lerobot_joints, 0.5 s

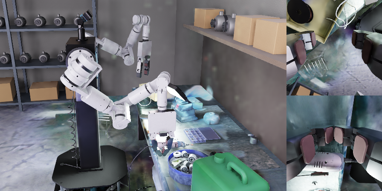R joints 137 -107 -72 -85 150 -124 -111, 443 -392 6, 1 0 -100, -100 1 -1, 14. L joints -150 -73 113 -105 -69 148 -22, 443 440 259, -8 -2 -100, -65 -76 7, 102. Camera 134 -1829 914, 13 93 -34, 99 -14 0
{"right_j1.pos": 136.7, "right_j2.pos": -106.8, "right_j3.pos": -72.2, "right_j4.pos": -84.9, "right_j5.pos": 149.9, "right_j6.pos": -123.9, "right_j7.pos": -110.5, "right_grip.pos": 14, "left_j1.pos": -149.5, "left_j2.pos": -72.8, "left_j3.pos": 112.8, "left_j4.pos": -105.4, "left_j5.pos": -69.4, "left_j6.pos": 148.1, "left_j7.pos": -22.2, "left_grip.pos": 100}

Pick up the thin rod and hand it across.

{"right_j1.pos": 135.9, "right_j2.pos": -106.8, "right_j3.pos": -72.5, "right_j4.pos": -86.3, "right_j5.pos": 150.0, "right_j6.pos": -124.3, "right_j7.pos": -110.9, "right_grip.pos": 14, "left_j1.pos": -149.5, "left_j2.pos": -72.8, "left_j3.pos": 112.8, "left_j4.pos": -105.4, "left_j5.pos": -69.4, "left_j6.pos": 148.1, "left_j7.pos": -22.2, "left_grip.pos": 100}
